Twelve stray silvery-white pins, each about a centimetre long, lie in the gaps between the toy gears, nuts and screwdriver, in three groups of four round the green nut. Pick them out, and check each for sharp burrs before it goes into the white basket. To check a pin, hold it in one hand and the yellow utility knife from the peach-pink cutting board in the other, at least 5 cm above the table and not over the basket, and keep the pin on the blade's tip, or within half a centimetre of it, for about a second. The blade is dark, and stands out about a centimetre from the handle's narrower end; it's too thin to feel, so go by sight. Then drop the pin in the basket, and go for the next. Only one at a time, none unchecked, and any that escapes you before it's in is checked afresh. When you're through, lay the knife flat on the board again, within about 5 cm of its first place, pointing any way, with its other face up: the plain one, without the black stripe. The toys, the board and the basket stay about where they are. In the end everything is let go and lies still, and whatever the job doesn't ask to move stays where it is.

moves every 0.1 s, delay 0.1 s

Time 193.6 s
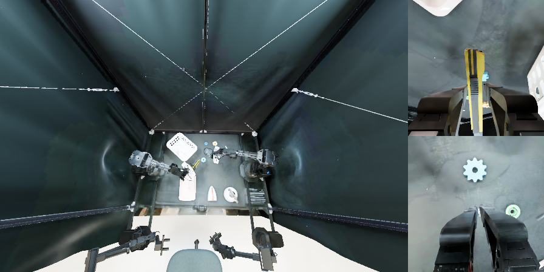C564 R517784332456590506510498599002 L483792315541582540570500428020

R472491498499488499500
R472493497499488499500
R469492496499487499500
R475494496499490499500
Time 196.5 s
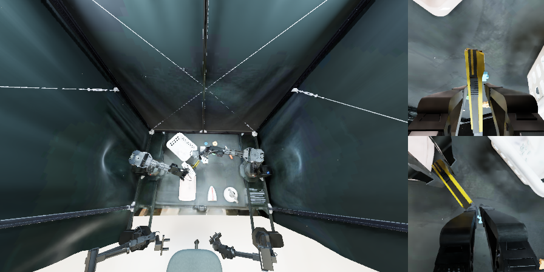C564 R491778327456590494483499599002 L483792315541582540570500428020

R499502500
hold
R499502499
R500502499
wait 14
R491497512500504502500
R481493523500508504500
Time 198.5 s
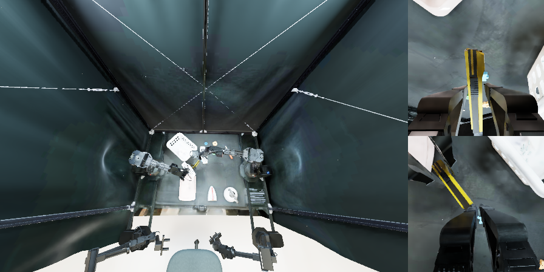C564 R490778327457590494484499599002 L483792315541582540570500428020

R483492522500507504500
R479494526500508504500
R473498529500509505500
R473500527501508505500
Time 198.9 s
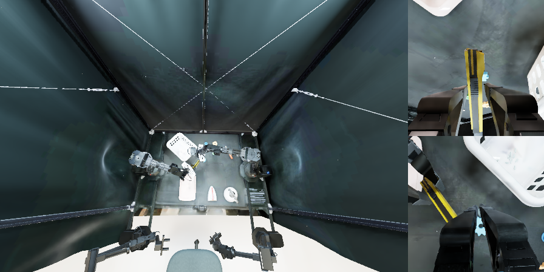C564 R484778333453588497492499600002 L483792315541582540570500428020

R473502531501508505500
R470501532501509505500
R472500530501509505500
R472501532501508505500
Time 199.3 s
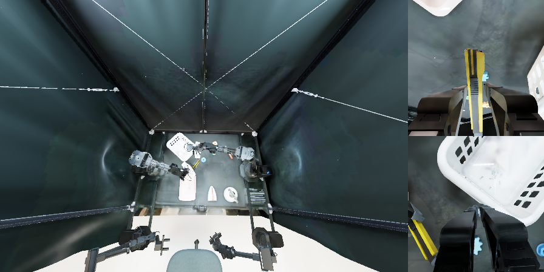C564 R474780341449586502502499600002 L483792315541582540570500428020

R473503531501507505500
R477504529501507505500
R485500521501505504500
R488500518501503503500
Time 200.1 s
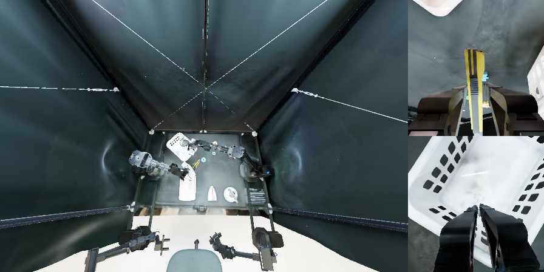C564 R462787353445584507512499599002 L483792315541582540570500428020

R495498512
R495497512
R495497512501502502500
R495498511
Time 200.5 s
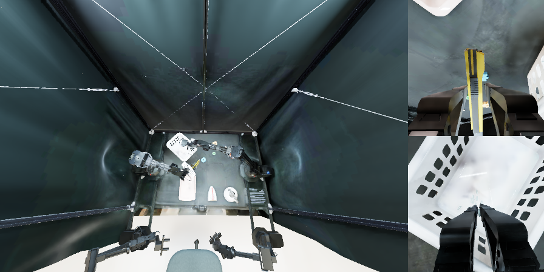C564 R460789354445583507512499599002 L483792315541582540570500428020

R497495511
R498492509
R499490509
R500492508
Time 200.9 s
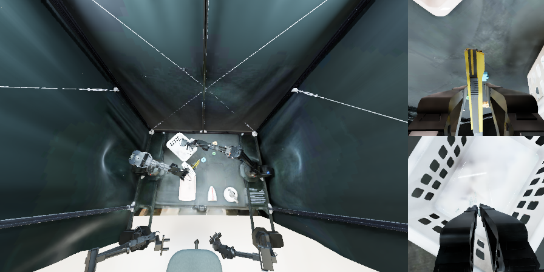C564 R459791355445583508513499599002 L483792315541582540570500428020

R499490507
R499490507
R500492507
R500491507
R500491507
R499490507
R500492508
R500492506
R500492505
R499491504
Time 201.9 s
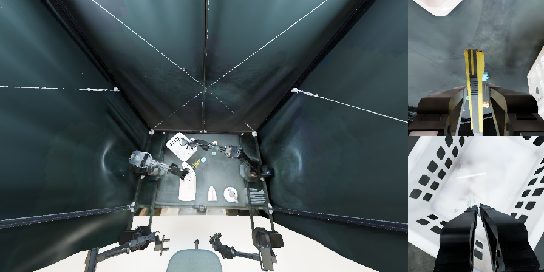C564 R459790356445583508513499599002 L483792315541582540570500428020

R499491504
R499492504
R500493504
R500493504
R500493504
R499493503
R500494503
R499493503
R500494503
R500493502
R499494502
R500495501
R500495502
R500494502
R500495502
R500494502
R500494502
R500495502
R500494502
R500494502
R500495501
R500494502
R500495502
R500495501
R500495501
R500494502
R500495501
R499494501500500501519 L501496495493496497490
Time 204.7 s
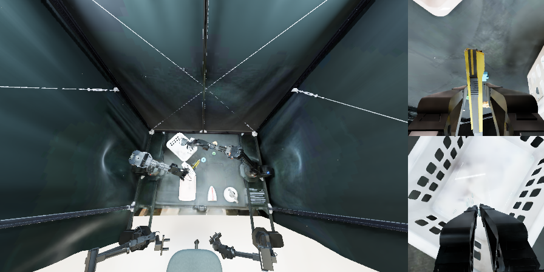C564 R459790357445583509514499599002 L483792315541582540570500428020

R500494502500500501519 L503491491486493494490
R505482495502498501512 L504488489484491493490
R510470489505495502500 L505486491484490493490
R512464485506494502500 L505487492486492494490
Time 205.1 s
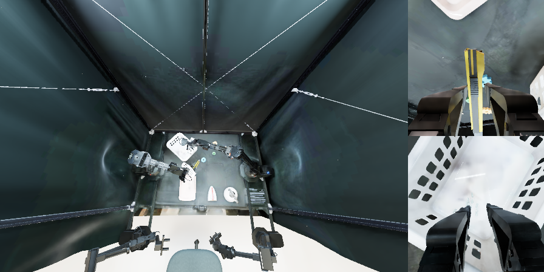C564 R460788357445583509513498599019 L483791312542585531574488434020

R516464479507493503526 L505486491486492493490
R522470474507492502526 L506485491485491492490
R520475476506493502514 L506487492487493493490
R524481476506493502500 L506486492487493494490
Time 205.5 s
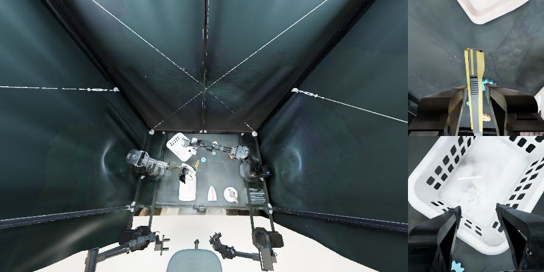C564 R466779351442581511507491599043 L484788309545586522578473444020

R529486476506493502500 L506486492486492493490
R529487476506493502500 L506485492487492493490
R530488475506493502500 L506486492486492493490
R533491473506493501500 L505487492485492494490
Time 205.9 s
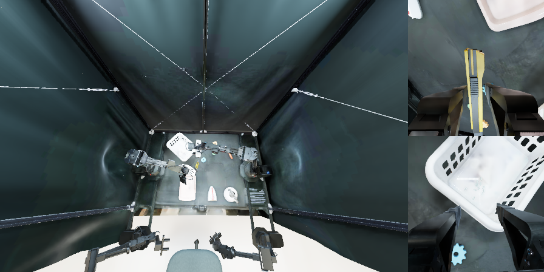C564 R475774345440579512500485599044 L485785306549586513580461455020

R531492475506493501500 L505486492486492493490
R532493475506493501500 L505487492487492494490
R533494474506493501500 L504488491486492494490
R531494476506493501500 L503491492486492495490
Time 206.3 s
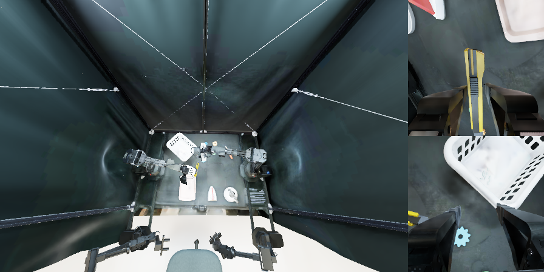C564 R486771337438577513494478597044 L487781302554584504580449468020

R517498479509490503500 L503489492484490494490
R503503484512487506500 L503487490482489493490
R496504484514485508500 L511489485485495487490
R494504484514485509500 L519491481490500483490
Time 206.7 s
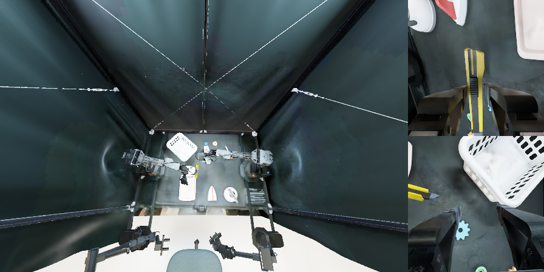C564 R490769331432572515484466593044 L488778298561579495578439486020

R496503482514486509500 L521492478493503480490
R497502481514486509500 L520493475495505480490
R498500479514485510500 L516493475495505480490
R499500479514485510500 L513492477494504480490
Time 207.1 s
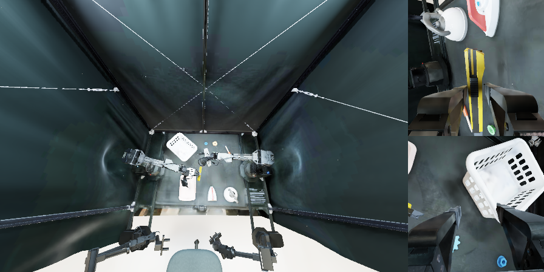C564 R488769326421560514474448581044 L495774292578562487560421488020

R500500478514485510500 L510489478494504480490
R502500476514485510500 L508487478494504480490
R504500474514485510500 L504486478494504480490
R505499473514486510500 L501483480494504480490
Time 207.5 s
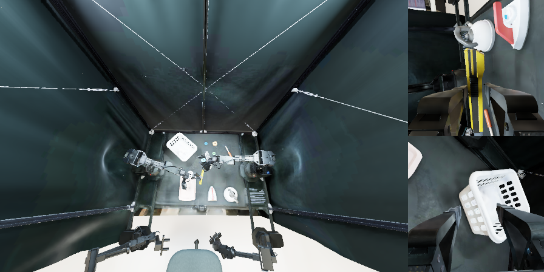C564 R488767320412547509470430565044 L499769284590539479538408490020

R507499472513486510500 L497482482494504480490
R509498471512486511500 L494482484494503480490
R511497470512486511500 L491481486494503480490
R512497470512486511500 L488480487493503480490
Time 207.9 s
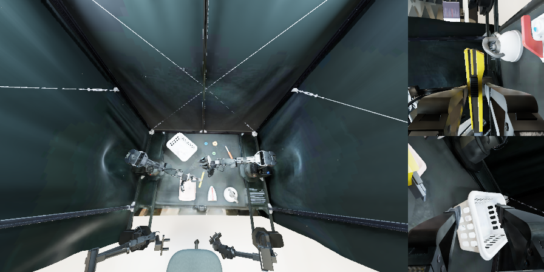C564 R490765311406533501471416547044 L499762278595515473514401495020

R515497469512486511500 L491487492495502487490
R517496468512486512500 L495495496497501494490
R519497468512487512500
R521496467511487513500 L499502500
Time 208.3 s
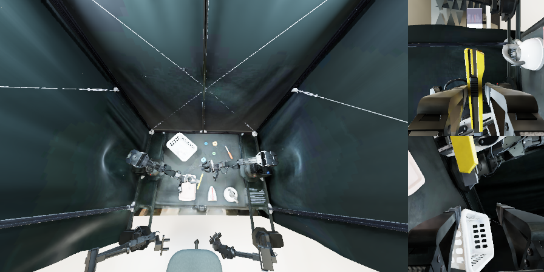C564 R494761302402518489479406528044 L496757275595499470499400499020

R523497468510487512500 L499502500
R522497472508489511500 L500503500
R519500477507491508500 L500503500
R518502480505493506500 L500503500
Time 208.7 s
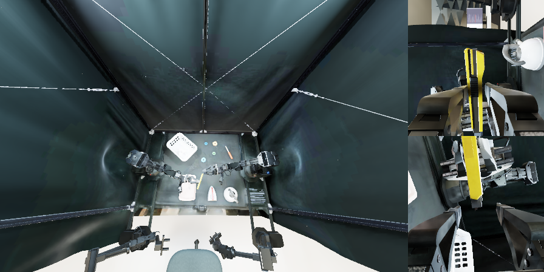C564 R500758292403504477492401514044 L496757275595499470499400499020

R515502484504494505500 L500502500
R513505487503495503500
R511505489502496502500 L499502501
R510505490502497502500
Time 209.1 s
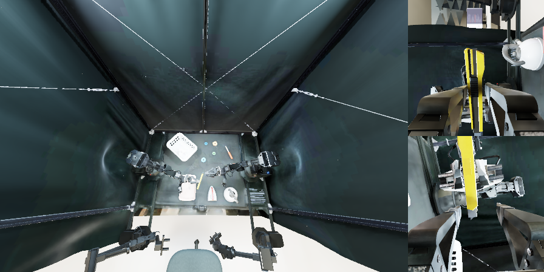C564 R504756288404498471500400509044 L496757275595499470499400499020

R510506491502497501500 L499502500
R510508491502497501500 L500502500
R510507491502497501500 L499502500
R507507492 L499502500
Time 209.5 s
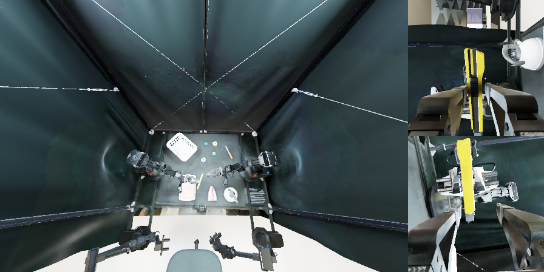C564 R507755286405494469504400506044 L496757275595499470499400499020

R505508494 L500502500
R504508496 L499502501
R503510497
R504509497
R503510497 L500502500
R503510498
R503509497
R503509497 L499502500
R503509497 L500502501
R504510497
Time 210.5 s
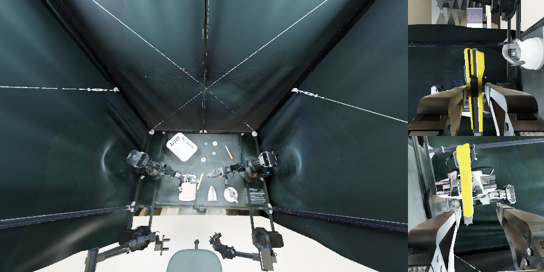C564 R508755285406493468505400505044 L496757275596499470499400499020

R503510497
R503509497
R503509497
R503509497
R493513496500499497500
R486516494500499496500
R481515493500499496500
R487513494500499497500
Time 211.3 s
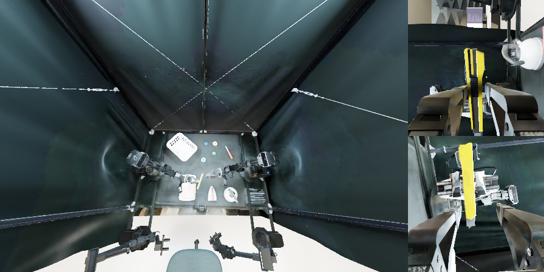C564 R505756284406494467504400505044 L496758275596499471499400499020

R489513495500500497500
R489513495500500496500
R489511495500499497500
R490511496500499497500
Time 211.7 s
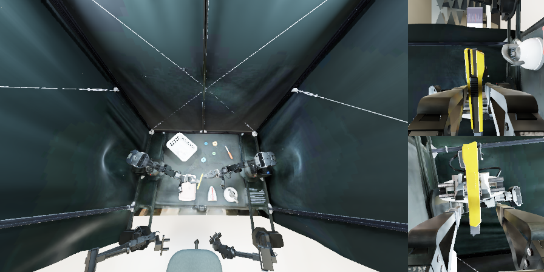C564 R500757283406496467503400505044 L496758275596499471499400499020

R491511495
R492510496
R492511496500500497500
R493510496500500497500
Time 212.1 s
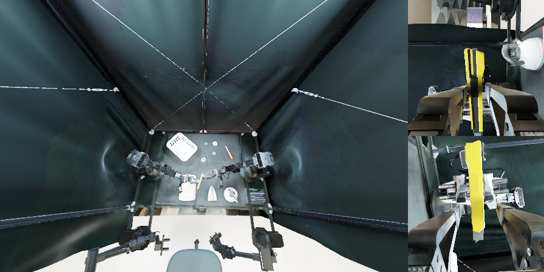C564 R497758283406496467502400504044 L496758275596499471499400499020

R496509496
R499509496
R499508497500500498460
R499509497500499498460
